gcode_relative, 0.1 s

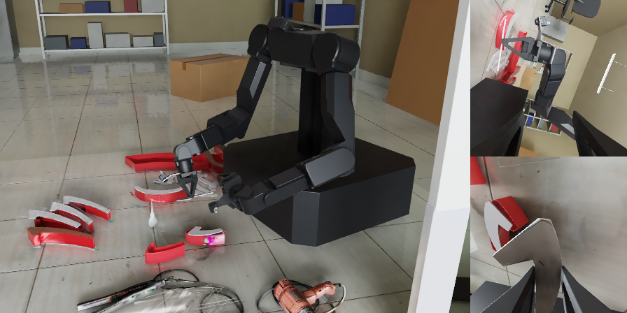R 516 -125 129, -2 34 -94, -19 -93 -32, 28. L 505 109 263, 0 -100 1, 36 1 93, 54. Base. Camera 1225 1383 892, -49 -80 -34, -86 52 0

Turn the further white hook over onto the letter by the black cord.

T1 G91 G1 X3.0 Y5.9 Z11.9 A6.4 B0.1 C-0.6 S0.0
T2 G91 G1 X-0.7 Y0.4 Z-0.9 A0.0 B0.0 C0.0 S54.3
